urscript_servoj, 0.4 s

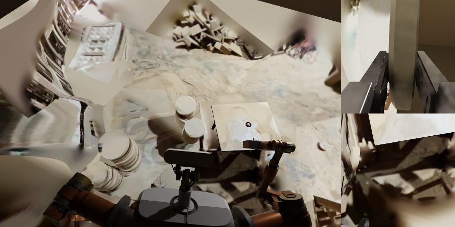R joints 158 -70 -63 -116 15 125 -3, 438 -453 341, 32 1 -95, -1 -100 -2, 84. L joints 58 80 -35 -73 -53 -33 -41, 191 91 75, 65 -72 -23, 16 -17 97, 15. Camera -34 55 1495, 50 2 -87, 9 -100 2
servoj([2.7650, -1.2132, -1.0972, -2.0211, 0.2626, 2.1782, -0.0471]) # right
rq_move(0) # right
servoj([1.0161, 1.3954, -0.6154, -1.2764, -0.9215, -0.5836, -0.7224]) # left
rq_move(209) # left

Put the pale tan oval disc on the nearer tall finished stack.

servoj([0.9870, 1.3809, -0.5473, -1.2229, -0.8663, -0.7111, -0.8017]) # left
rq_move(255) # left
